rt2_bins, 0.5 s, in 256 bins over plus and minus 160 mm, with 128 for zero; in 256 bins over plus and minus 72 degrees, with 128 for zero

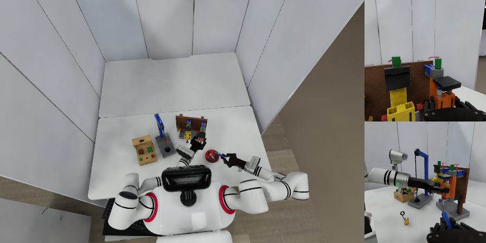R 280 -243 167, 58 77 -26, 80 -60 0, 13. L 405 -125 185, 78 -60 -20, -61 -79 -1, 45. Camera -112 20 1326, 49 -3 -87, -10 -100 -2

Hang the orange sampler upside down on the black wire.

0 128 128 128 128 128 128 255 128 128 139 128 128 128 117
